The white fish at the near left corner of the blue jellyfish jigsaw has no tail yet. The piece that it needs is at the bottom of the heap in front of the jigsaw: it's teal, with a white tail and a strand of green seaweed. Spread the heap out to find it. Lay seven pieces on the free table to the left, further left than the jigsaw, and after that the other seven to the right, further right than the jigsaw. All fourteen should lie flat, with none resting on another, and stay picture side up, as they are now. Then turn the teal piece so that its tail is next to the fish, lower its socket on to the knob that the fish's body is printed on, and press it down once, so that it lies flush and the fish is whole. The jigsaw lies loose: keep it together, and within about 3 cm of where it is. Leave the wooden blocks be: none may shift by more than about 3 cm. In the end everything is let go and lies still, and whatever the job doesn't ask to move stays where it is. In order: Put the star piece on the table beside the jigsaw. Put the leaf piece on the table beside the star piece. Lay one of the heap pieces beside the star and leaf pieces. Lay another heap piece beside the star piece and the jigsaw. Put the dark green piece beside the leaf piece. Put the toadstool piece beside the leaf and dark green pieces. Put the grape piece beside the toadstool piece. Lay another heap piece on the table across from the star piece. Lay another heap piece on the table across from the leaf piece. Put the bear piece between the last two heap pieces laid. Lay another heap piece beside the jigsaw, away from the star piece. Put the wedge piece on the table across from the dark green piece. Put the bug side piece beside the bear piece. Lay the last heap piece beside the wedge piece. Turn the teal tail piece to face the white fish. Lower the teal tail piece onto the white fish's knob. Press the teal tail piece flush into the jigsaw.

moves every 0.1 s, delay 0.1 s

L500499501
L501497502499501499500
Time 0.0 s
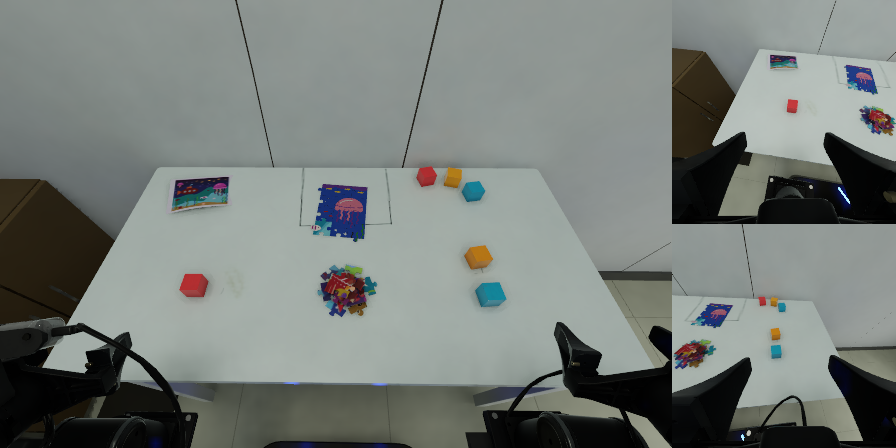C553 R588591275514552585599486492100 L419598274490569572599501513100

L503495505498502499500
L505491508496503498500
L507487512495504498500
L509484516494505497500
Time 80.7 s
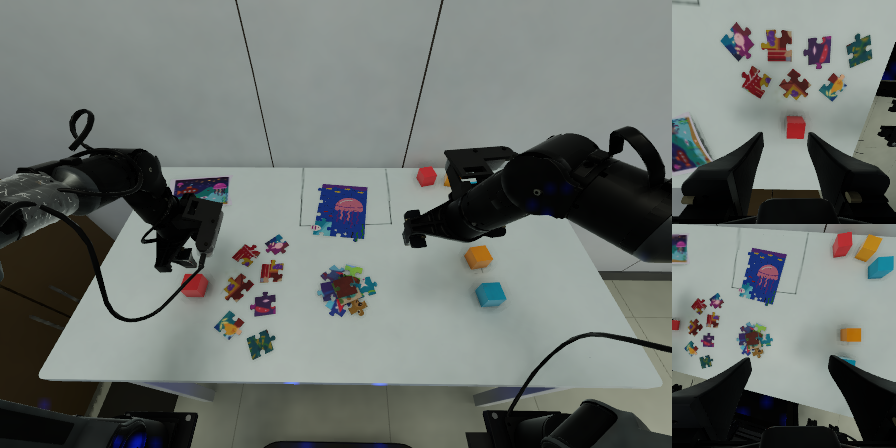C553 R540603319485595528597509521100 L433624325498600499501500400056

R445559509485496495500
R448560502486497494500
R452561498486498494500
R457559494488498494500
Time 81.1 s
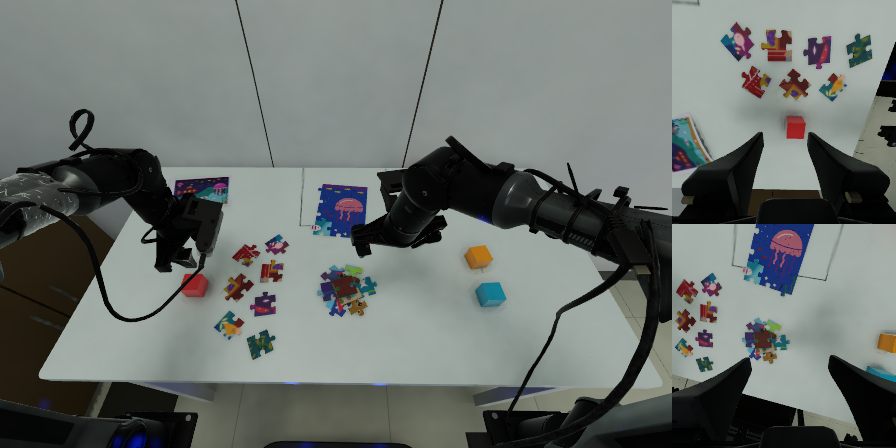C553 R523620321489598514597507525100 L433624325498600499501500400056

R462557491489498494500
R468553489490498494500
R473548488491499495500
R479541488493499495500
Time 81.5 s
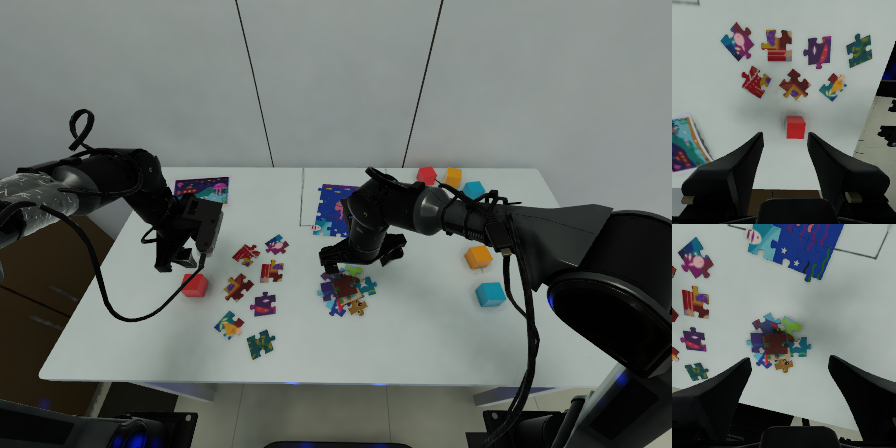C553 R512635319495600504596504527100 L433624325498600499501500400056

R485533490494500496500
R491525492496500497500
R496518495497500498500
R498513496497500498500
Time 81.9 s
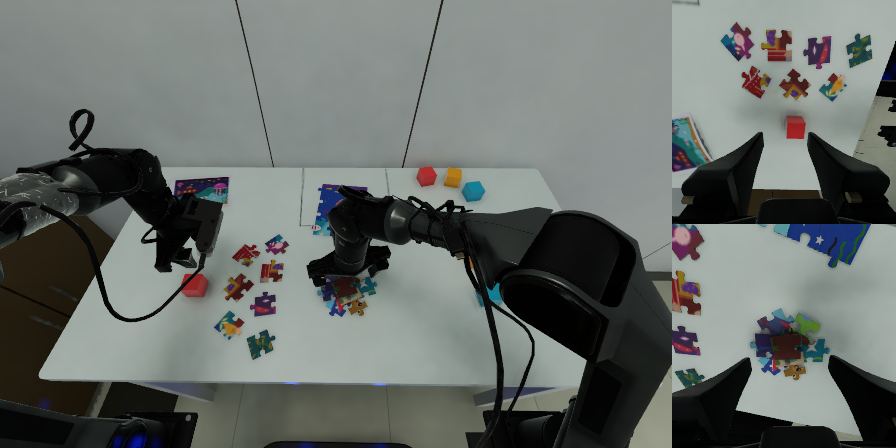C553 R508641317496600502596503528100 L433624325498600499501500400056

R499512496497501498500
R500512496497501498500
R501512495497500498500
R501512495497500498500
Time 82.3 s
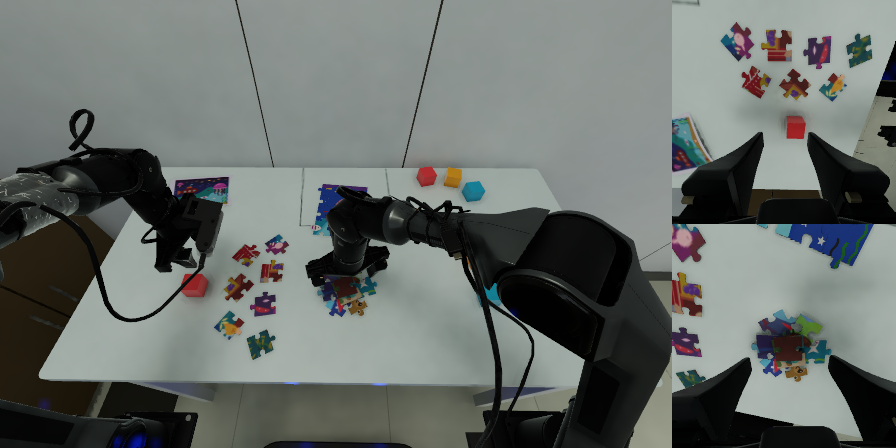C553 R508642317497600502596503527100 L433624325498600499501500400056

R501509496497500498500
R500506497
R500502498
hold
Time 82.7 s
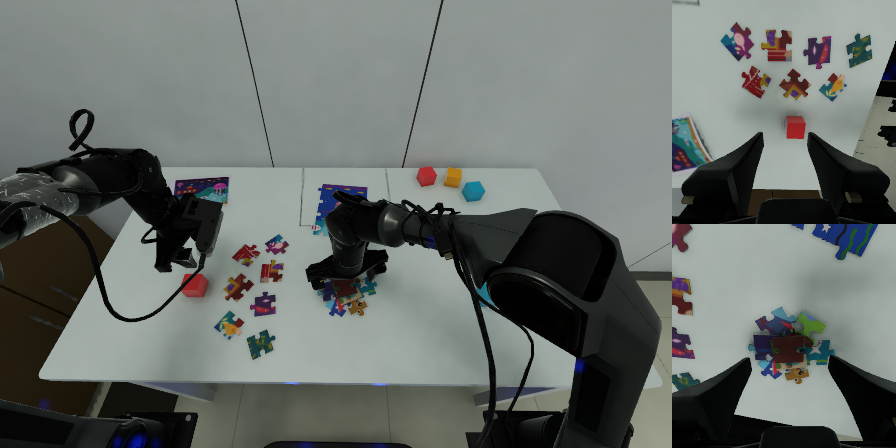C553 R508644316498600500596502527100 L433624325498600499501500400056

hold
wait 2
R501506501500499499460
R500510501500499499460
R500513502500499499469
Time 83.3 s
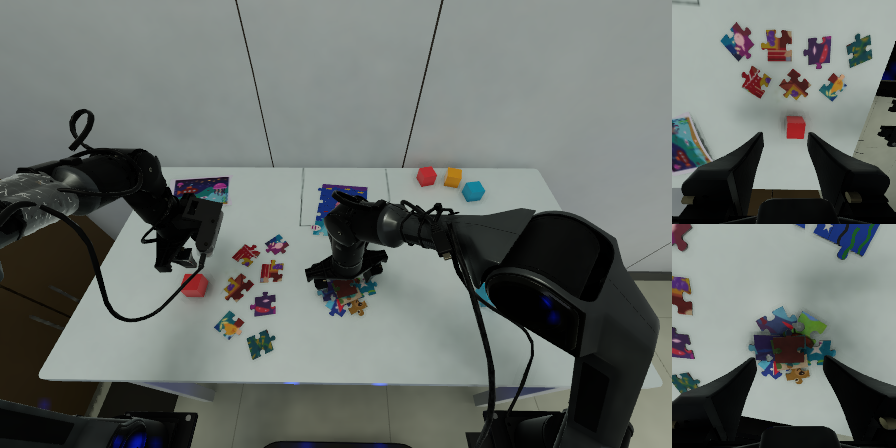C553 R508645316498600499596502527067 L433624325498600499501500400056

R499512502500499500488
R498510503
R498510504501498500500
R499510504
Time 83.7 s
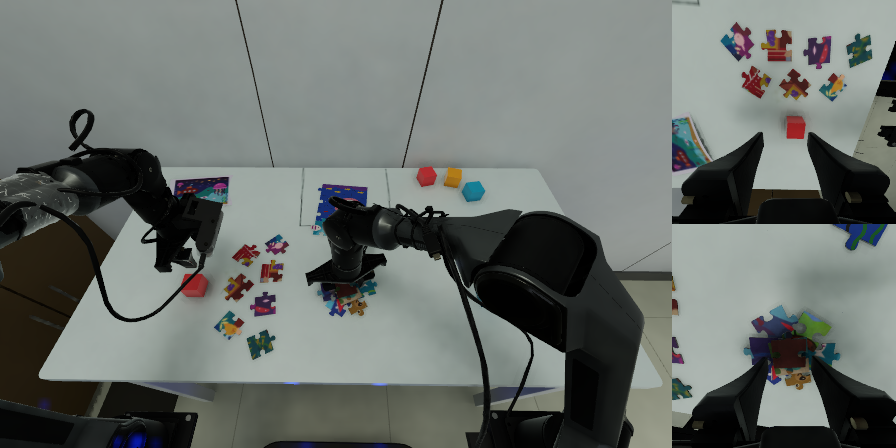C553 R508649316499600498596501527056 L433624325498600499501500400056

R499510504
R499506504
R499503504
R499501504
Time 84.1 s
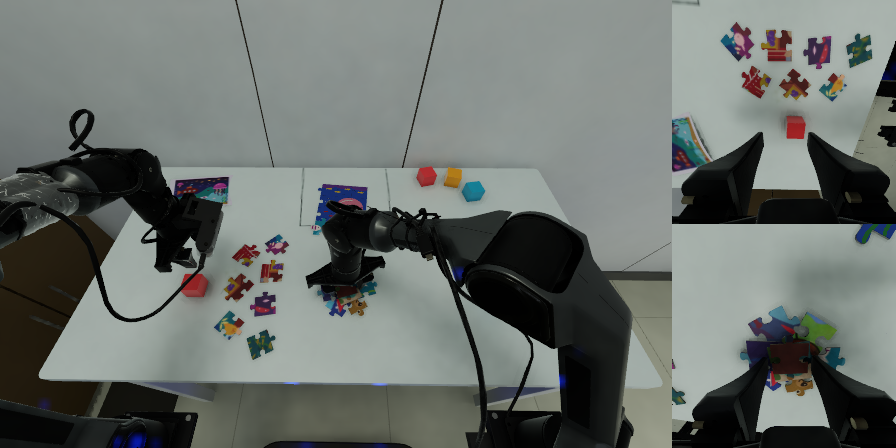C553 R508651316500600497596501528056 L433624325498600499501500400056

R500501503
R500501503
R500501503
R501501502
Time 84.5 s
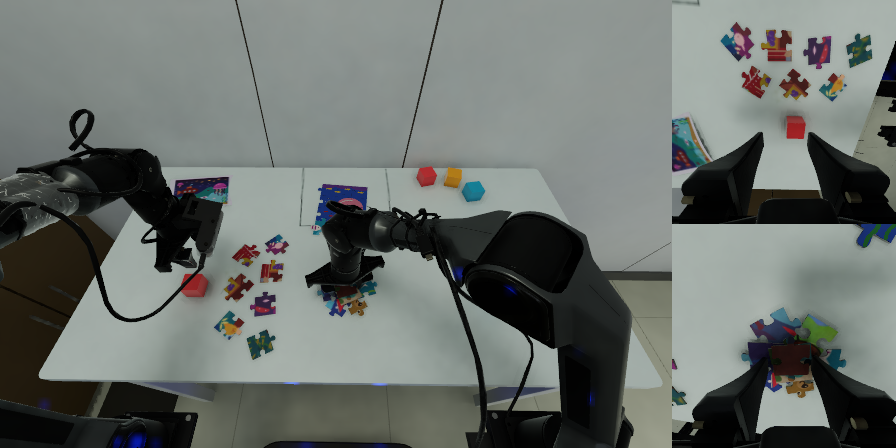C553 R507651316499600498596501528056 L433624325498600499501500400056

R502501501
hold
hold
hold
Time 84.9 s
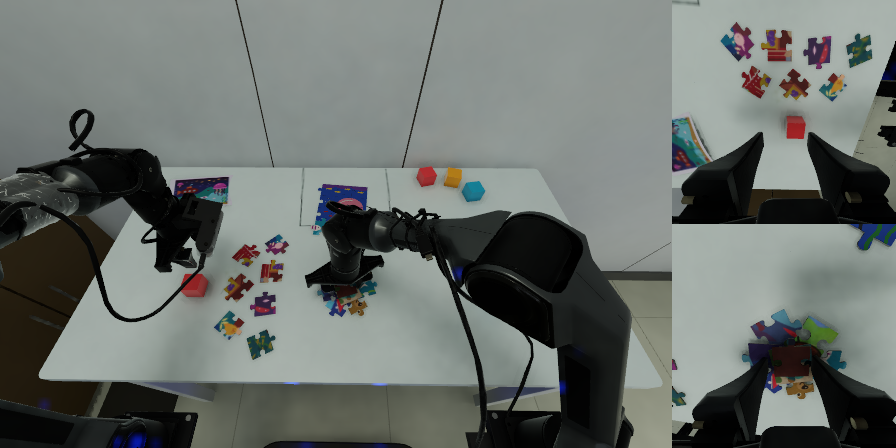C553 R507651317499600499596501529056 L433624325498600499501500400056

hold
hold
R501500499500500500485
R500500500500500500485
R500500500500500500490
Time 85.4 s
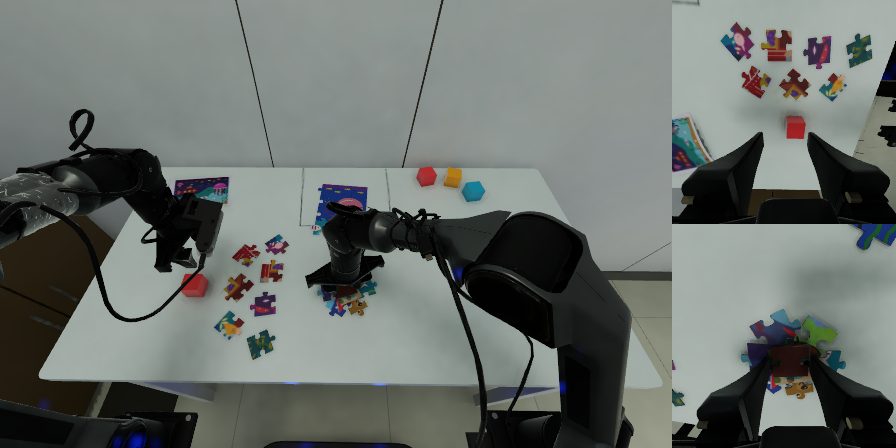C553 R507651317499600499596501529045 L433624325498600499501500400056

hold
hold
hold
R500500500500500500506
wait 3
R502496500
R503492501
R515489507500503500500
R527485515500506500500
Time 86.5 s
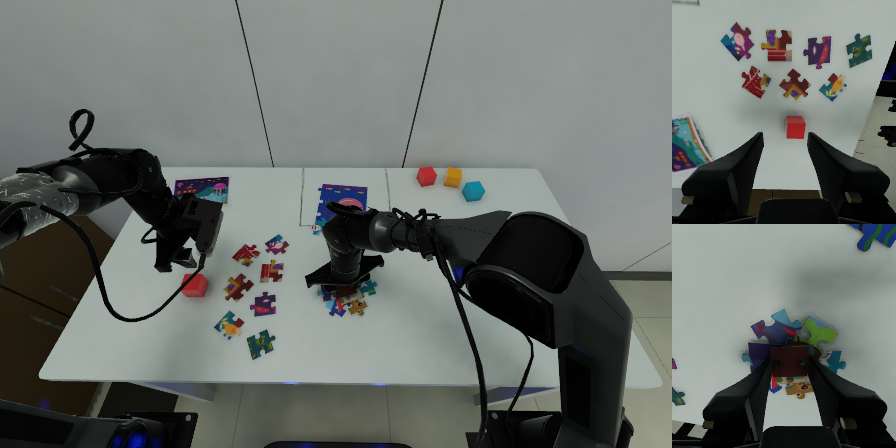C553 R508651317499600499596501529044 L433624325498600499501500400056

R534482519500508500500
R537485521500508500500
R538488520501507500500
R537491519501506500500
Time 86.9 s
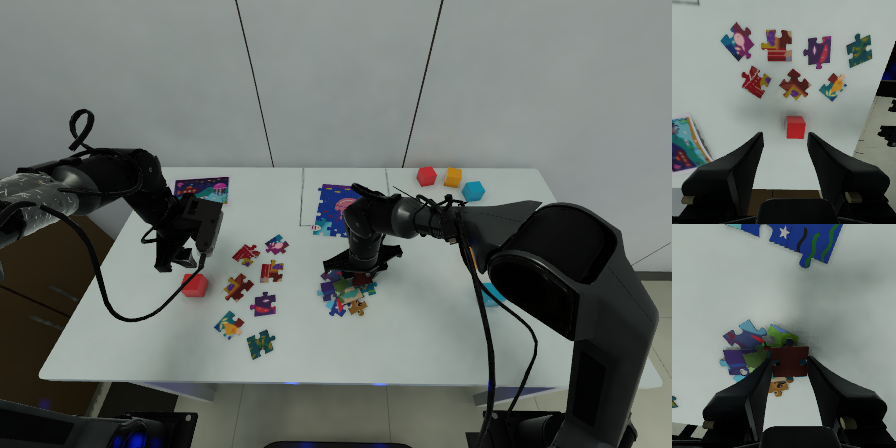C553 R520648323500600499598500521044 L433624325498600499501500400056

R537492520501506500500
R538493522501505500500
R537493522501505501500
R538494522501505501500
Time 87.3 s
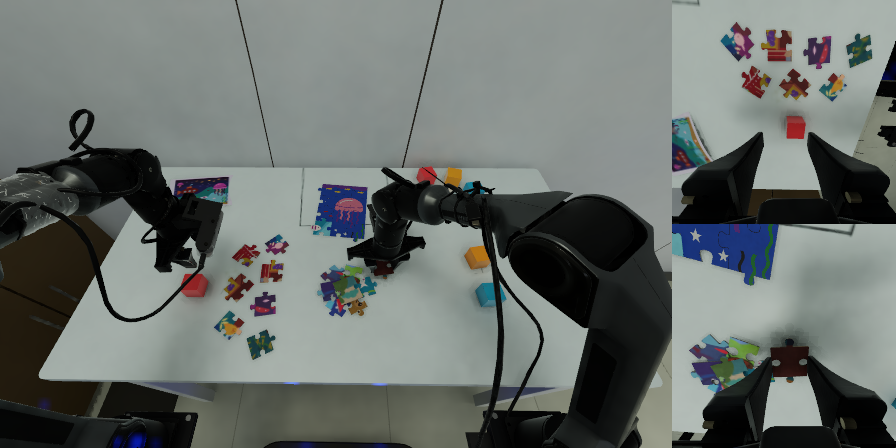C553 R533647329501600498599499515044 L433624325498600499501500400056

R538495522501506501500
R536496521501506501500
R523496514501504501500
R518499512501504501500
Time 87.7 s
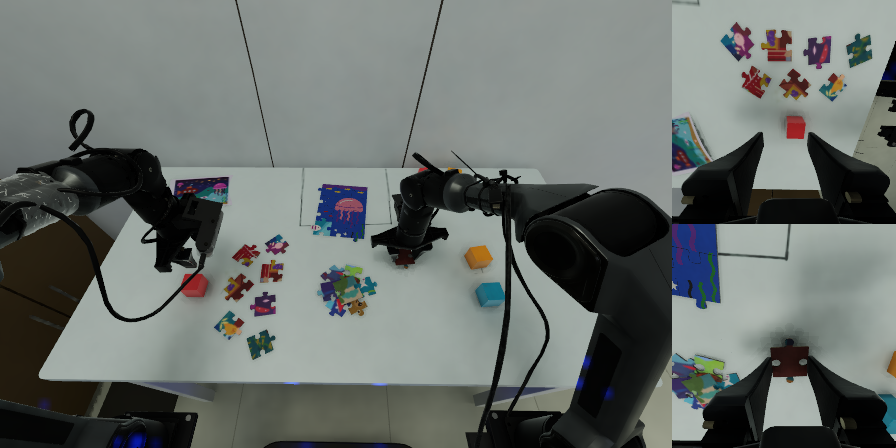C553 R545647335501600498600499509044 L433624325498600499501500400056

R516502512501505501500
R516504513501506501500
R515505513501506501500
R511503513502505501500
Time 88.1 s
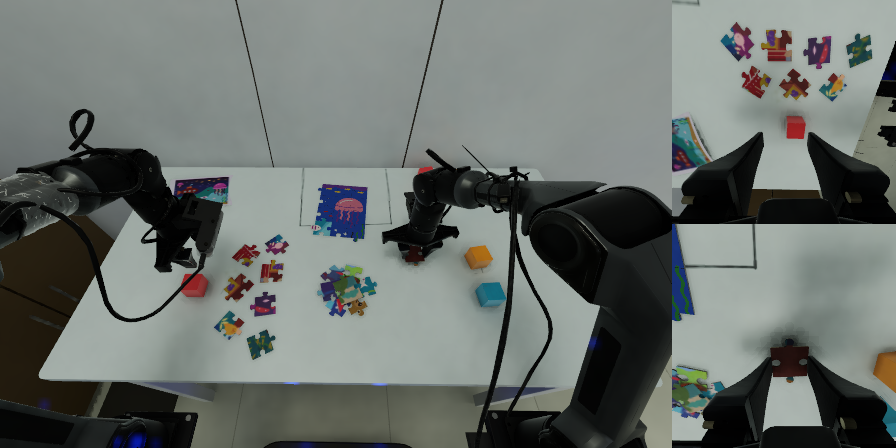C553 R551649337502600497600498505044 L433624325498600499501500400056

R509502512502504501500
R507501511502503501500
R504499509502502501500
R502501508
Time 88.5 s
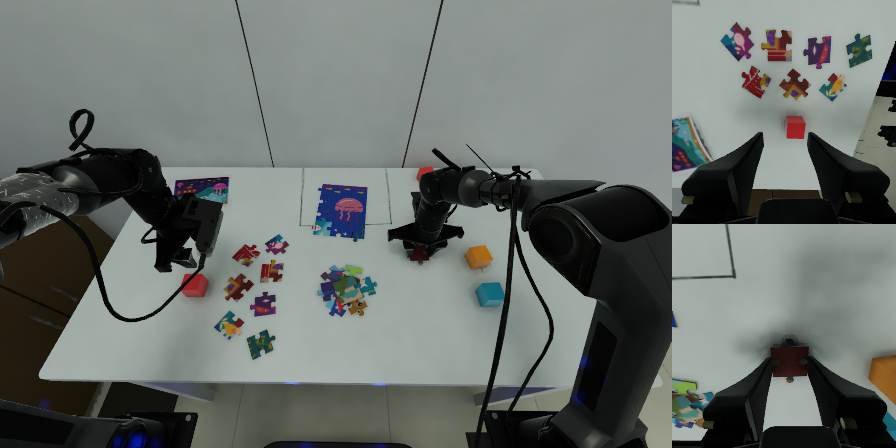C553 R553651339502600497600498502044 L433624325498600499501500400056

R501503507
R501505507
R501504506
R501502505
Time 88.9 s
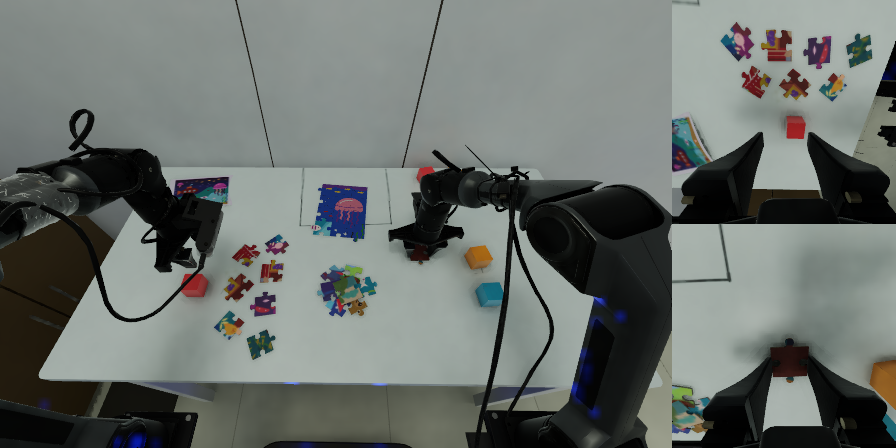C553 R554652340502600497600498502044 L433624325498600499501500400056

R501501505
R501501505
R501501505
R501501504
R500501503
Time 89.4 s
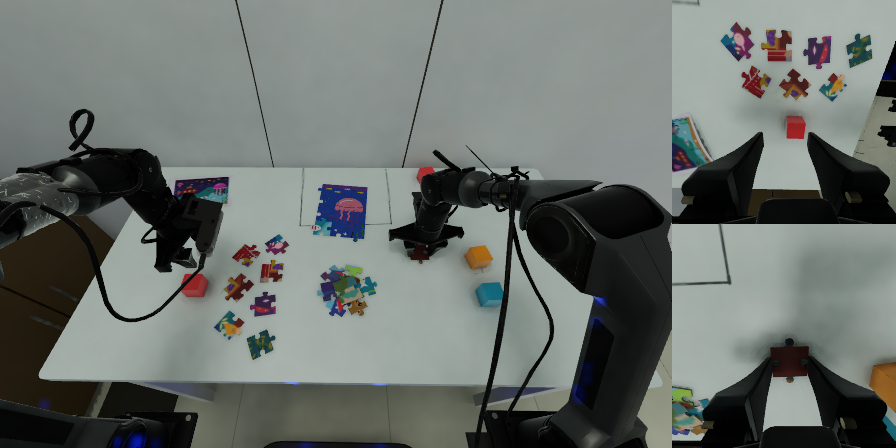C553 R554652340501600498600499502044 L433624325498600499501500400056

hold
hold
hold
hold
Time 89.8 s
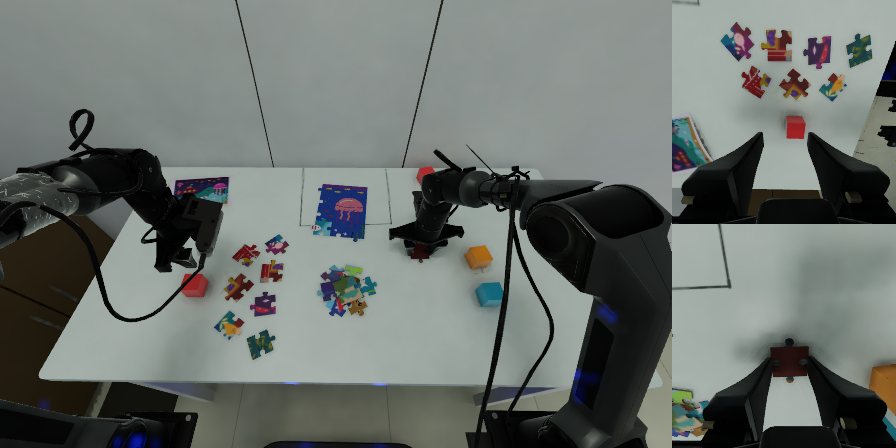C553 R554652341501600499600499502044 L433624325498600499501500400056

hold
hold
R499494499500500500516
R497488498500500500516
R486482490500497501510
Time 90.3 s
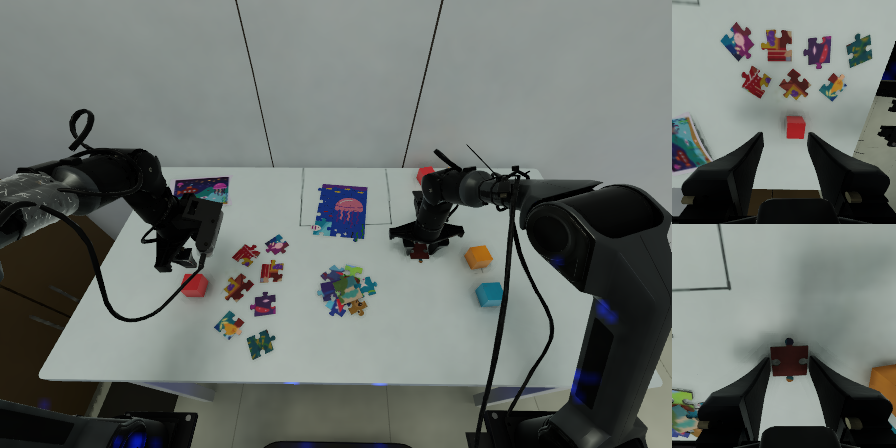C553 R554652341501600499600499502059 L433624325498600499501500400056

R475476483500493501500
R473475482500492501500
R467480478499492501500
R465485474499492501500
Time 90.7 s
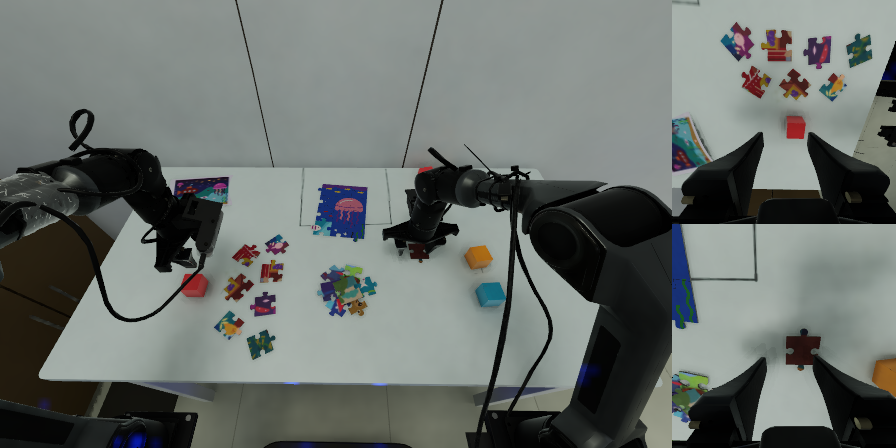C553 R547648338501600500600500508060 L433624325498600499501500400056

R468488475499493501500
R466489474499493501500
R465490474500494501500
R469490476500495501500
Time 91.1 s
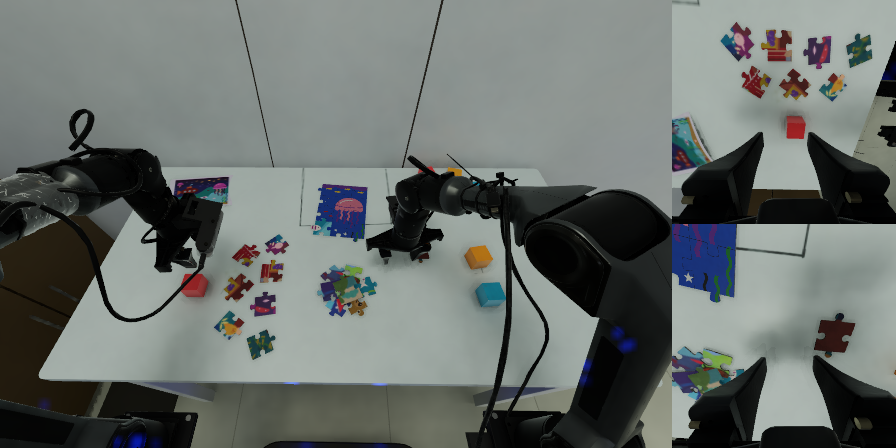C553 R537647331500600499599500516060 L433624325498600499501500400056

R467491475500494501500
R465492475500494501500
R468492477500495501500
R468493476500494501500
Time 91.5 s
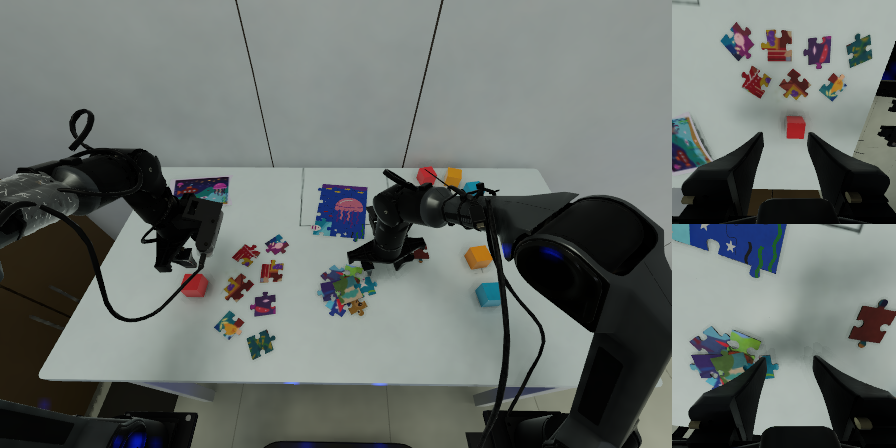C553 R526647324500600498597501523060 L433624325498600499501500400056

R470494478500494501500
R471495479500494501500
R477495484500495501500
R481496487500495501500
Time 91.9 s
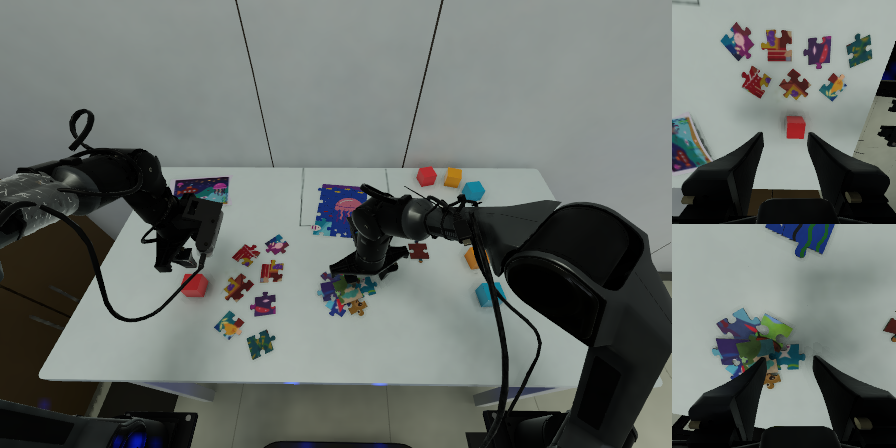C553 R518647319499600498596501529060 L433624325498600499501500400056

R483496489500495501500
R484496489500494501500
R485496490500494501500
R487495491500495501500
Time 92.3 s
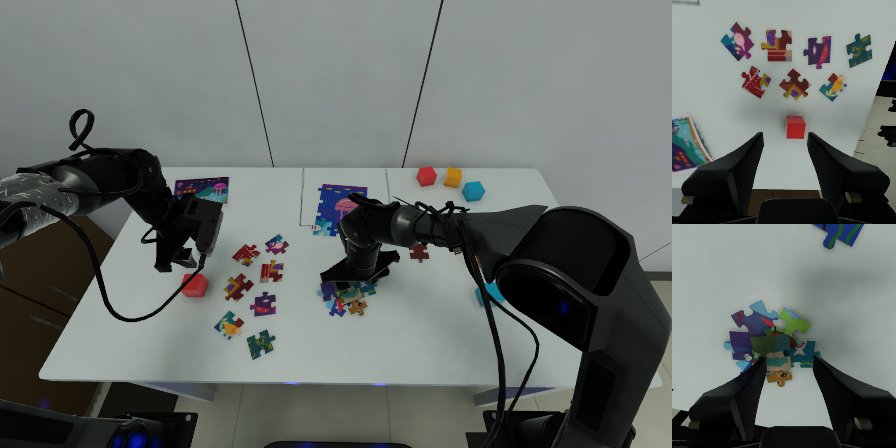C553 R514648316499600498594501533060 L433624325498600499501500400056

R488495492501495501500
R488495492501495501500
R488495492501495501500
R489495493500495501500
